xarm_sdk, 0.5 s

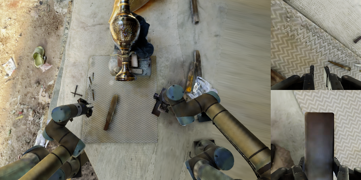R 364 -194 119, -2 6 -100, 53 85 4, 57. L 384 286 104, 19 -18 -96, 88 46 9, 22. Camera 268 -10 1104, 19 -2 -98, -10 -99 0
right.set_servo_cartesian([363.7, -194.4, 119.4, 177.5, -2.6, 148.2])
right.set_gripper_position(551)
left.set_servo_cartesian([383.7, 286.3, 103.9, 174.9, 14.5, 116.3])
left.set_gripper_position(210)

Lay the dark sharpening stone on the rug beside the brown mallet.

right.set_servo_cartesian([288.0, -56.4, 116.0, 180.8, -0.3, 157.6])
right.set_gripper_position(162)
left.set_servo_cartesian([467.4, 380.2, 90.1, 177.1, 3.1, 80.2])
left.set_gripper_position(215)
